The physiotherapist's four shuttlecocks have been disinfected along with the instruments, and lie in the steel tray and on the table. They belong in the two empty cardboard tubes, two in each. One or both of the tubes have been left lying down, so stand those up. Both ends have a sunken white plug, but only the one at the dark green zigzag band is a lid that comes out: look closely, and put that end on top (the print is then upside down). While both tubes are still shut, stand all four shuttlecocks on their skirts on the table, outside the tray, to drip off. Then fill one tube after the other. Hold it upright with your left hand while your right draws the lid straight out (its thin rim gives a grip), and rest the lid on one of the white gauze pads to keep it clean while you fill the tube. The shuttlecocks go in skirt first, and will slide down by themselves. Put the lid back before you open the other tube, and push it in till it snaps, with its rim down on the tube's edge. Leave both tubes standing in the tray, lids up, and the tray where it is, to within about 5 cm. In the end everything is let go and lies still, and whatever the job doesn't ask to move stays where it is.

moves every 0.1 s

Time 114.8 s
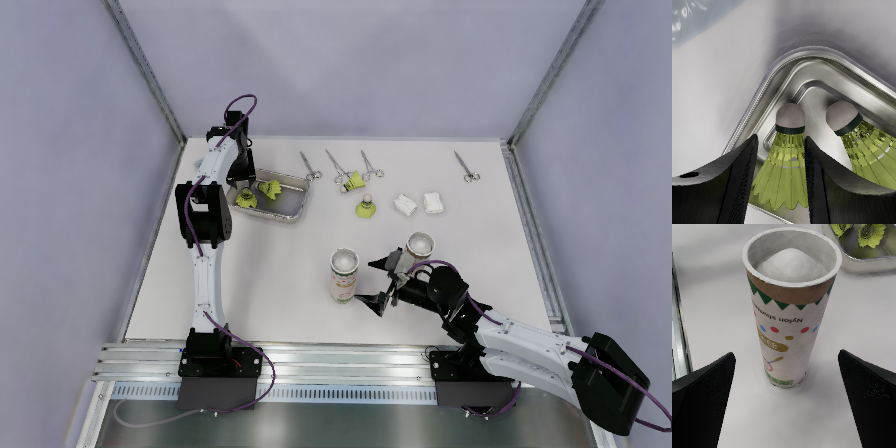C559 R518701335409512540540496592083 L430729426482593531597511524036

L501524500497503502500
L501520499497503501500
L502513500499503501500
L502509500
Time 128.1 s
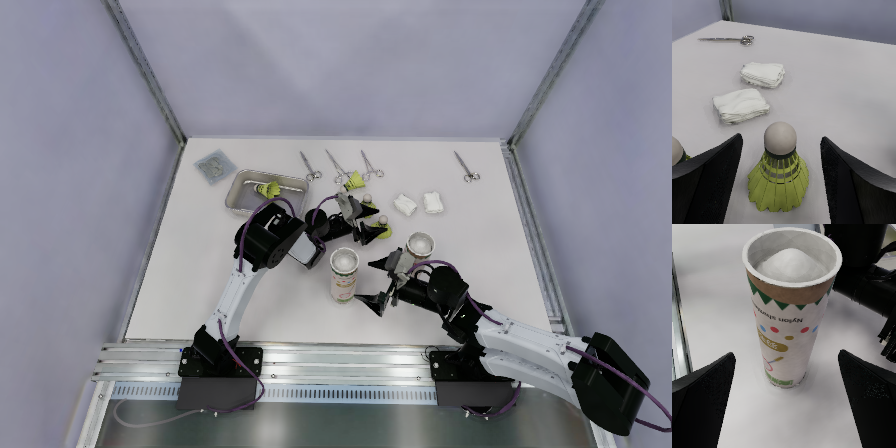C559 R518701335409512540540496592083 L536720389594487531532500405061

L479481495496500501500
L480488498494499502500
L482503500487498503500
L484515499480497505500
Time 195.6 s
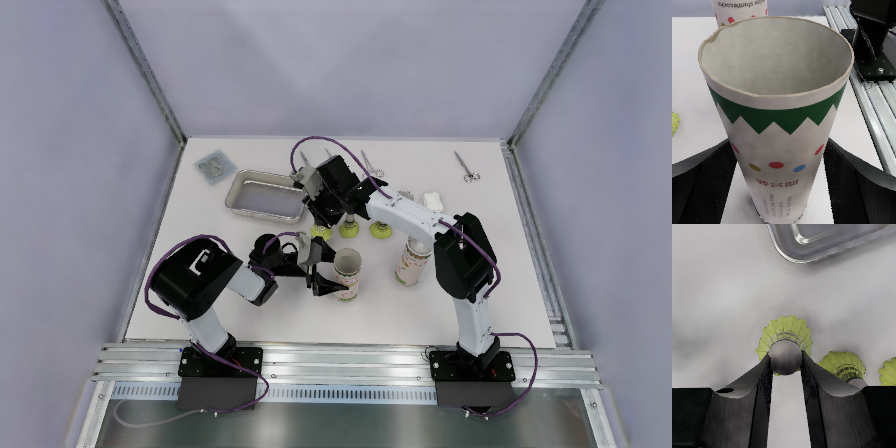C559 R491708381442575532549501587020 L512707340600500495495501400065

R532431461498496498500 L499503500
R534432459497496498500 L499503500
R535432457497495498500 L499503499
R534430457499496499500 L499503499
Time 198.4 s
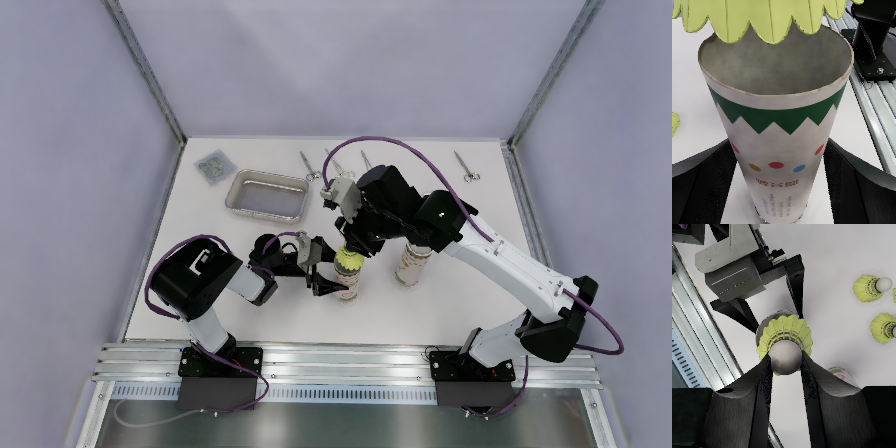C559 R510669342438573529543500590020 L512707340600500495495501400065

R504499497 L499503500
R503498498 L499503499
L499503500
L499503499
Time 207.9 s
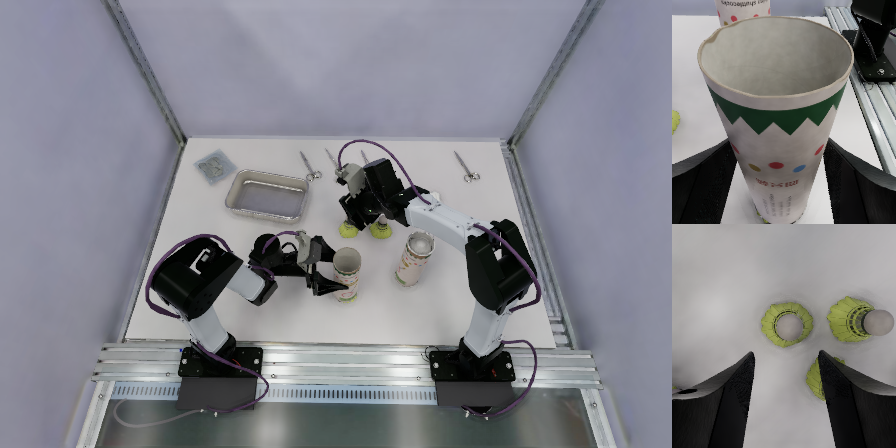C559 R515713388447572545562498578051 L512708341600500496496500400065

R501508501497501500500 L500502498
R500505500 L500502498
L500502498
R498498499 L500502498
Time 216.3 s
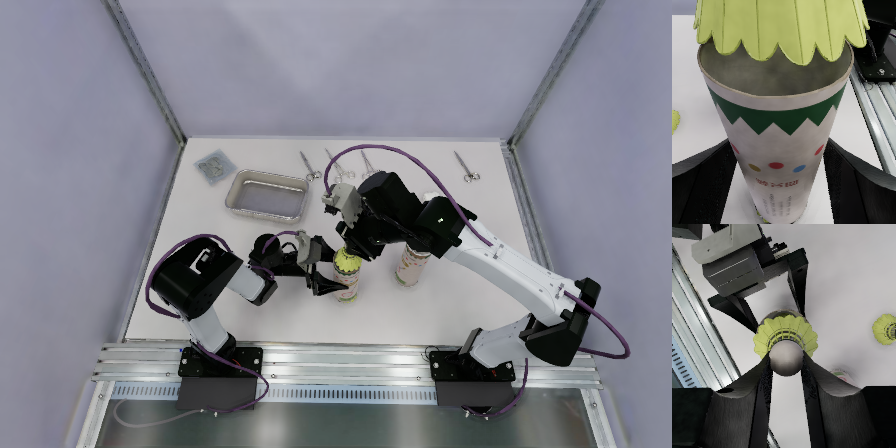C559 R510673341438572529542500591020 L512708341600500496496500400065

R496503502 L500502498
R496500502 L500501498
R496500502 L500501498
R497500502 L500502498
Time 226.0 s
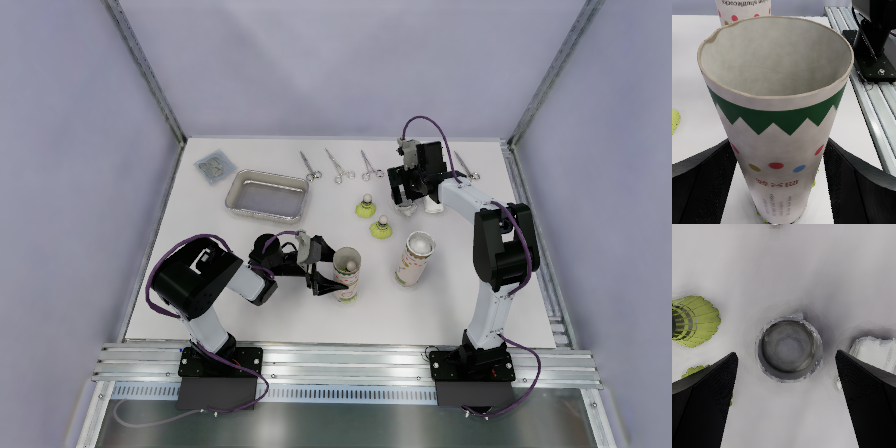C559 R553720414474573563592500538079 L512708341600500496496500400065

R501499502 L500502498
L500502497
R500502499 L500501498
R500502499 L500501498
R500502499 L500502498
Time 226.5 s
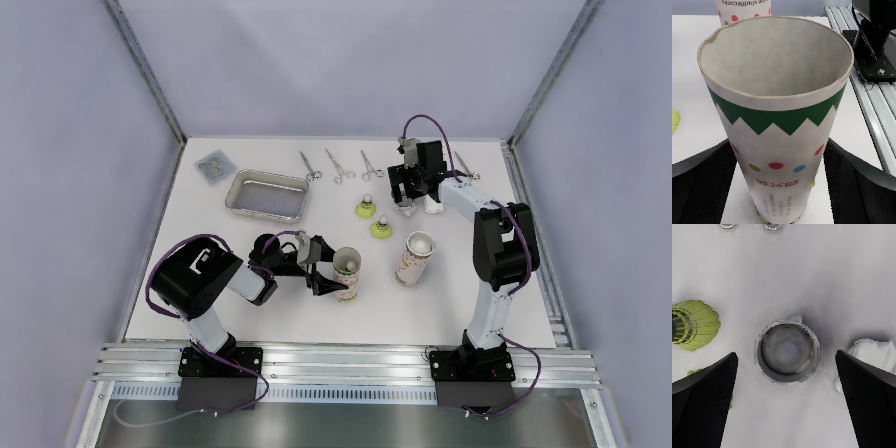C559 R554720415474572564593500537079 L512708341600500496496500400065

L500502498
L500502498
L500501498
R500506500 L500501498
R499511501501499500500 L500502498
R500515501 L500502498
R500518500 L500501498
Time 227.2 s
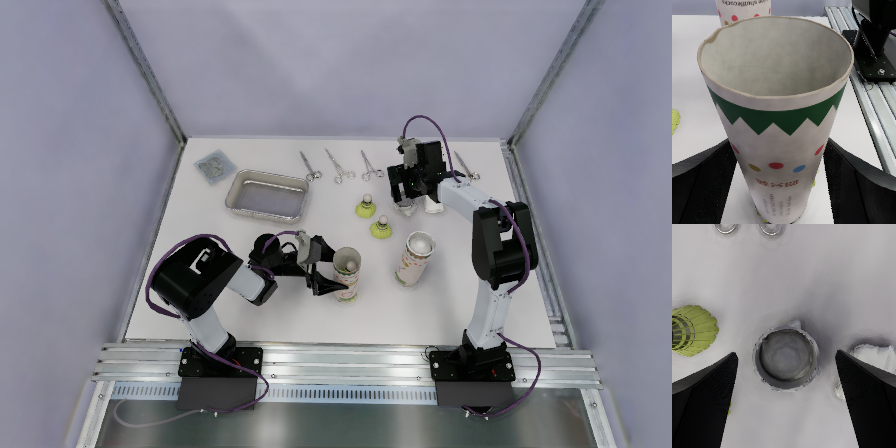C559 R553721417474571565593499537079 L512708341600500496496500400065

R500520497 L500501498
R501521496 L500501498
R502523494 L500502498
R502524492497499500500 L500502498
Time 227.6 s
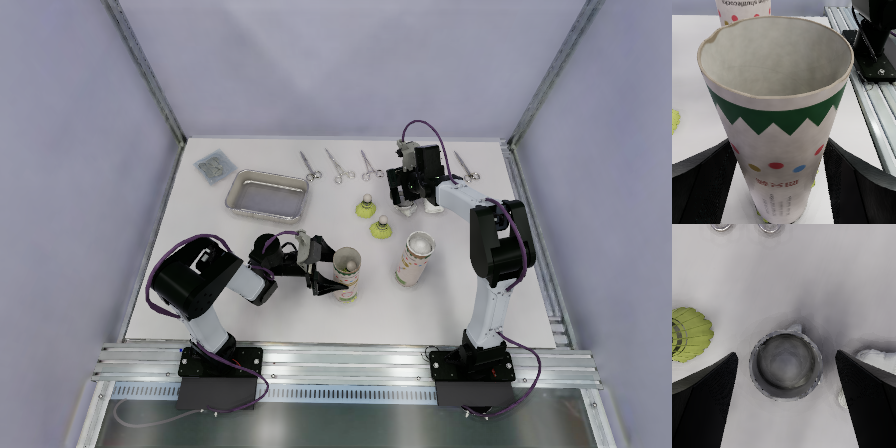C559 R553725417474571566593499537079 L512708341600500496496500400065

R502521491 L500501498
R502516493 L500502498
R502511494 L500501498
R501508494 L500502498
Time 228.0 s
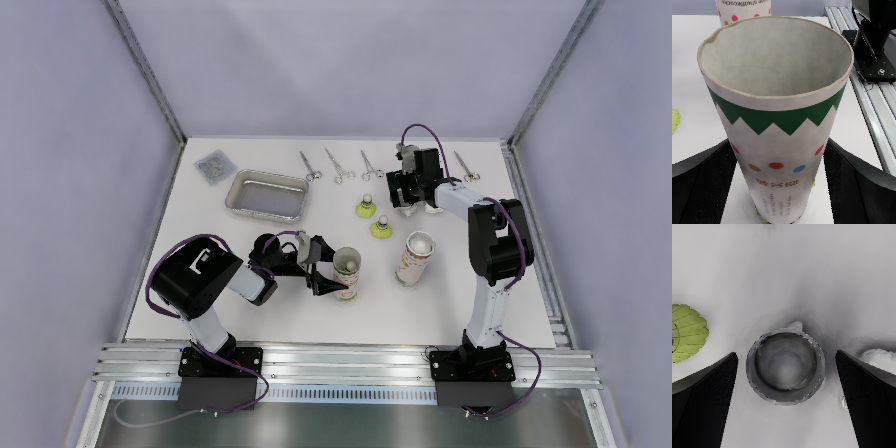C559 R553727417474572565593500537079 L512708341600500496496500400065

R501509493498499500481 L500502498
R502509493498500499481 L500501498
R501508493498499499485 L500502498
R501505495 L500501498
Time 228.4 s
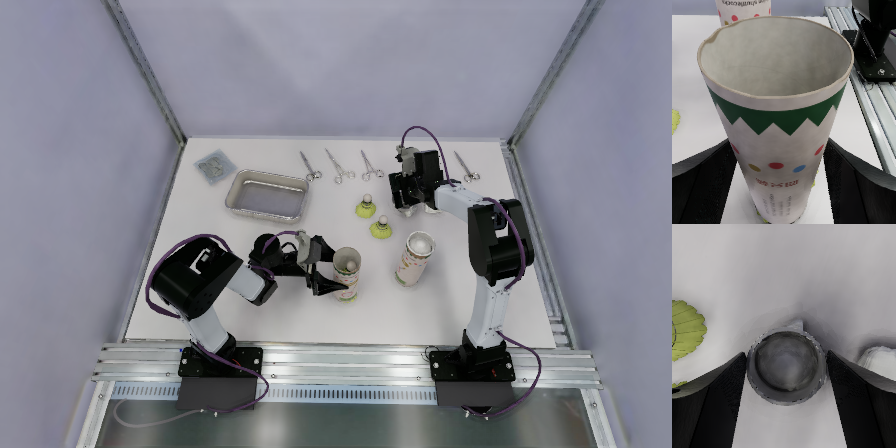C559 R554729416475572565593500537065 L512708341600500496496500400065

R501503497 L500502498
R501502497 L500502498
R500498497500500500506 L500501498
R500494498 L500502498
R500487498502500501500 L500501498
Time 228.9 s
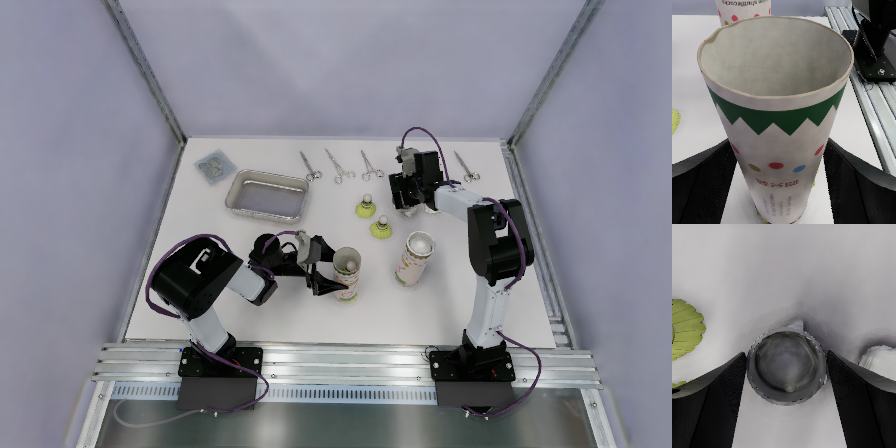C559 R554729416475572565593500537065 L512708341600500496496500400065

R500480498504500501500 L500501498
R500473498505500501500 L500501498
R500467498507500502500 L500501498
R500468501506500502500 L500502498
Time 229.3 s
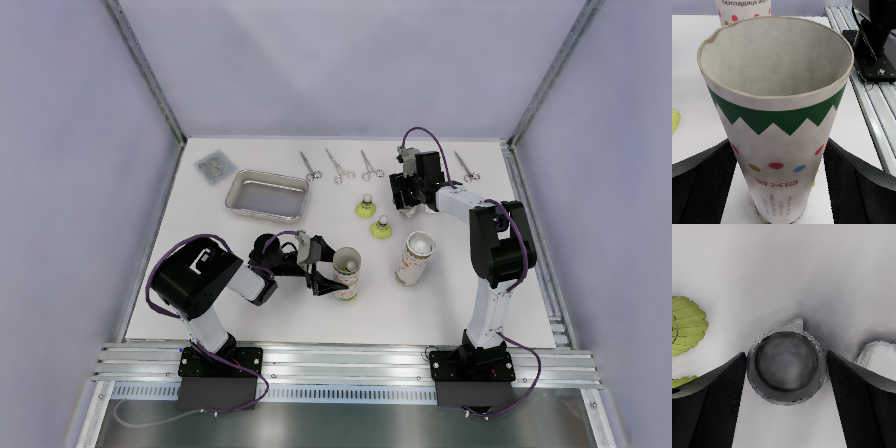C559 R554727414474571565593499537065 L512708341600500496496500400065

R499472502506500501500 L500502498
R499476503505500501500 L500502498
R499479502504500501500 L500502498
R499479503504500501500 L500501497
R499479503504500501500 L500501498
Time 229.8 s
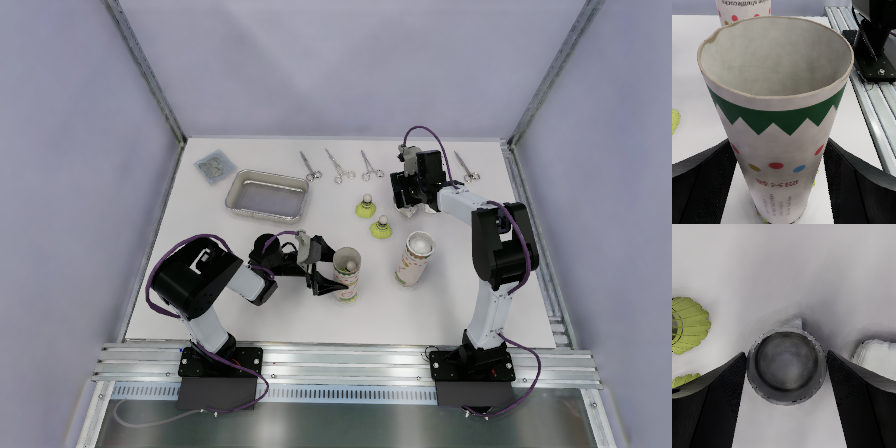C559 R554725415474570566593499537065 L512708341600500496496500400065

R499480502504500501500 L500502498
R499484502503500501500 L500501498
R499491502 L500502498
R499498501 L500502497
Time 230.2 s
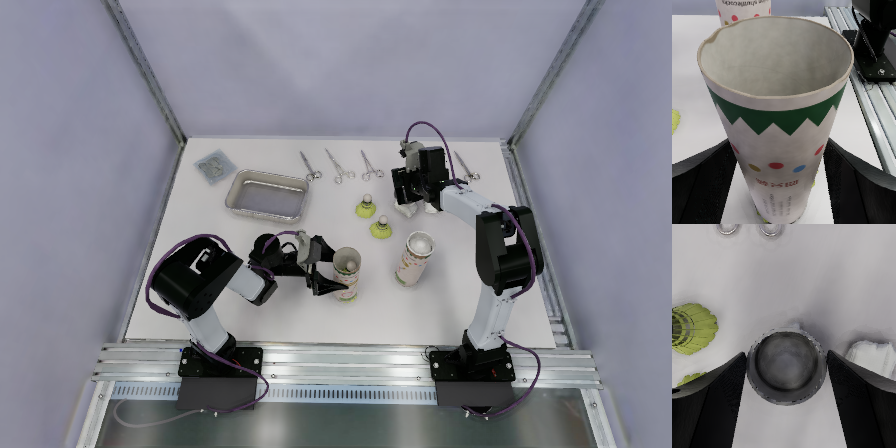C559 R554720415474567569593499537065 L512708341600500496496500400065

R499502501 L500501498
R499501502 L500501498
R499501502 L500502498
R499500503 L500501498
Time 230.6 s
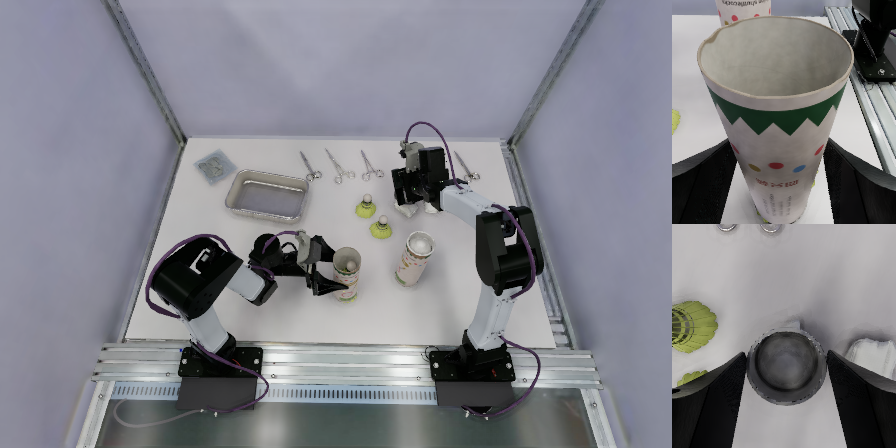C559 R554720415474568568593499537065 L512708341600500496496500400065

R499500503 L500501498
R499501502 L500502498
R499502501 L500502497
R499504500 L500501498
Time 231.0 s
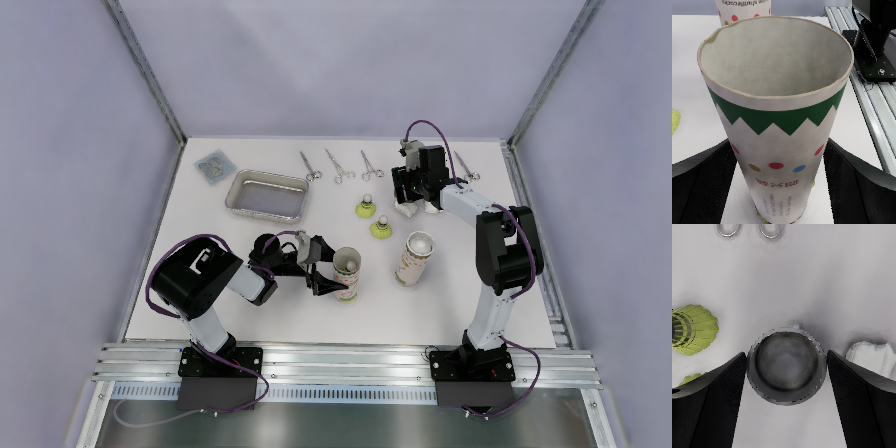C559 R554720415474567569593499537065 L512708341600500496496500400065

R499504500 L500501498
R497499495499498500500 L500502498
R494495491498496499500 L500502498
R489485481497493499500 L500501497
R485476473496490499500 L500502498
R481461465496488499500 L500501498
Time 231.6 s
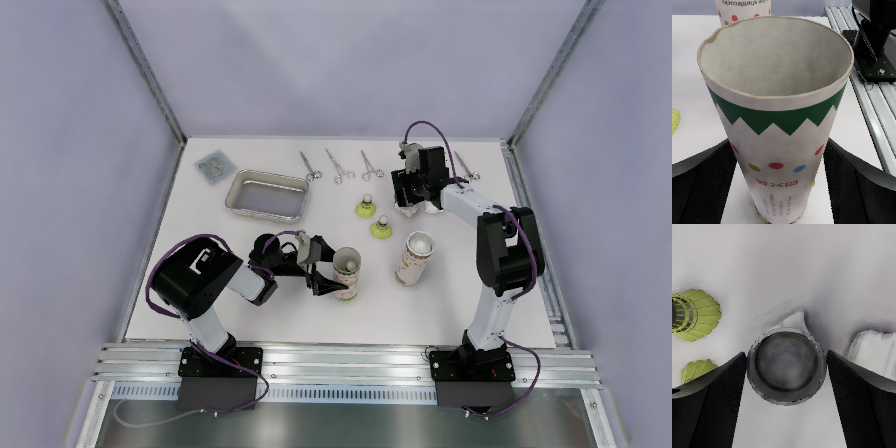C559 R554719411473571564592500540065 L512708341600500496496500400065

R475447459498485500500 L500502498
R472441456498484500500 L500502498
R473444453496483500500 L500501497
R474448450495483499500 L500502498
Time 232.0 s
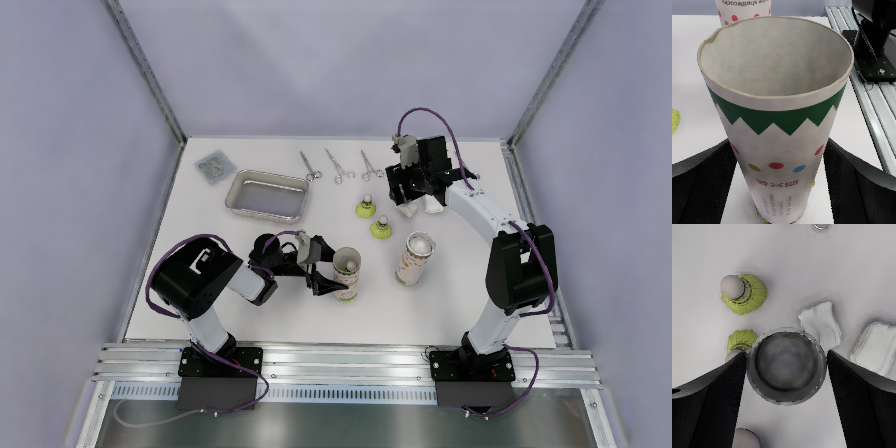C559 R546702402464571561586500551065 L512708341600500496496500400065

R475450447493483498500 L500502498
R474449445494483498500 L500501498
R473444446495483499500 L500502497
R471446445497484499500 L500502498
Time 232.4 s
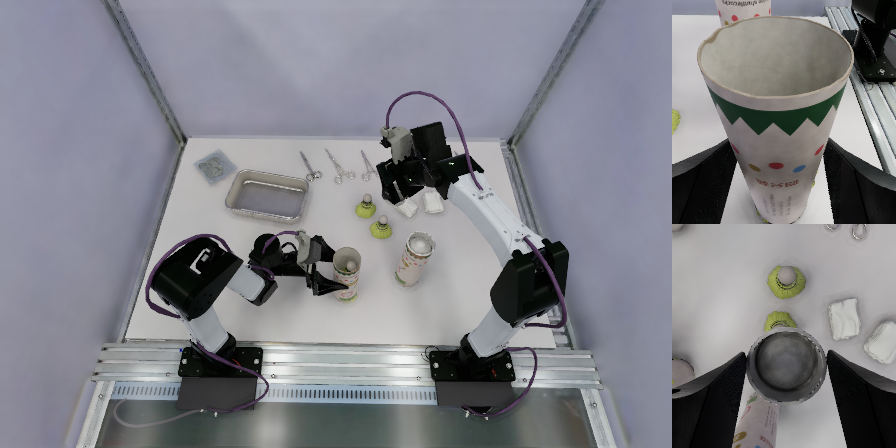C559 R537685391456572553577501563065 L512708341600500496496500400065

R469450443498484499500 L500502498
R469464444498485499500 L500501498
R472475446499487499500 L500501497
R476483452499489499500 L500502498
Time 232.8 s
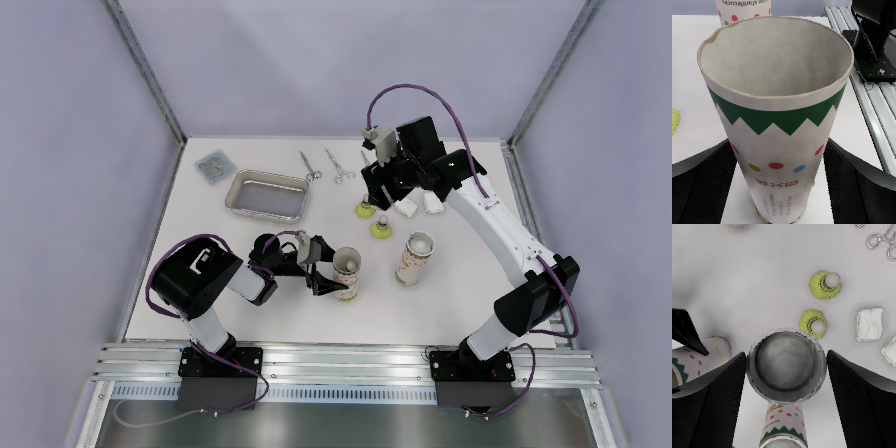C559 R528673379449572547568501573065 L512708341600500496496500400065

R477490455499491500500 L500502498
R476494457500492500500 L500501498
R476496458501493500500 L500501497
R477502456500493499500 L500501498
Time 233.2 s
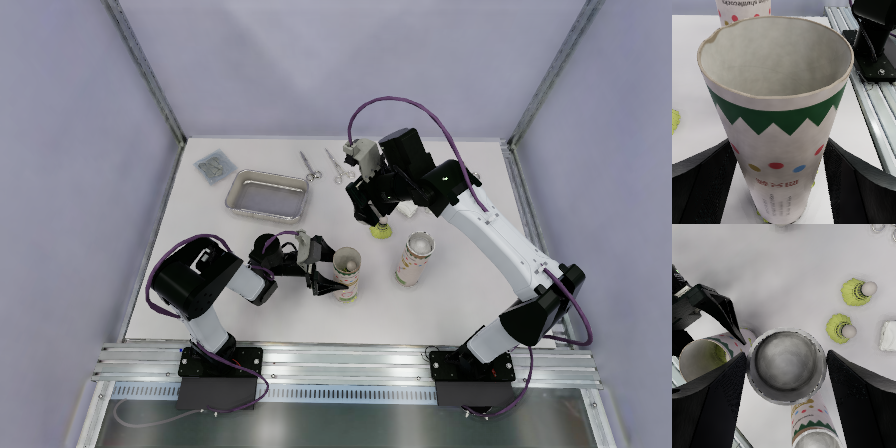C559 R518670366442571541558500581065 L512708341600500496496500400065

R479510456499493498500 L500502498
R480514458498494498500 L500502498
R487513470498497498500 L500502498
R485508475500496500500 L500501497
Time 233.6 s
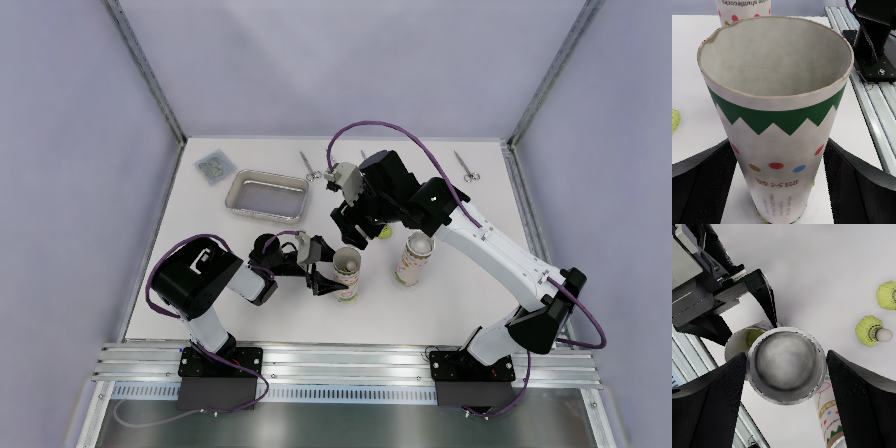C559 R510672353440573533549501587065 L512708341600500496496500400065

R484505479502496502500 L500501498
R482505479503495503500 L500501498
R483504480503495503500 L500502498
R491506487502498502500 L500502497
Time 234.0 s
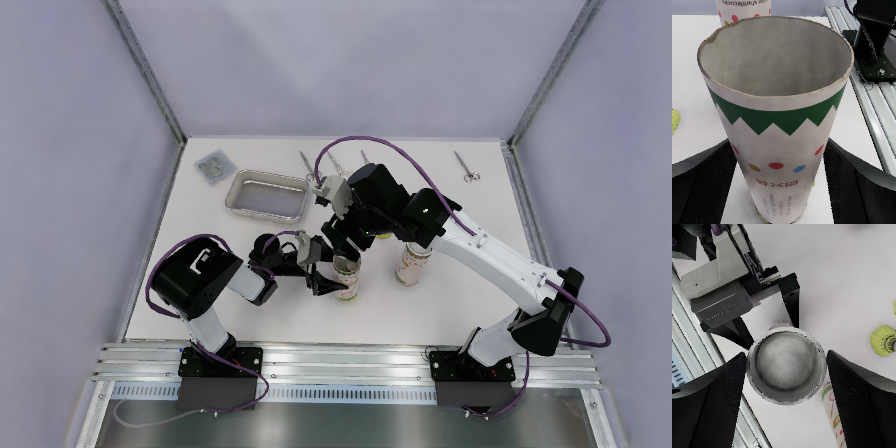C559 R505674346437572529542501591065 L512708341600500496496500400065

R497509492 L500501498
R502512495500501500500 L500501498
R503512495 L500502498
R502510495500501500500 L500502497
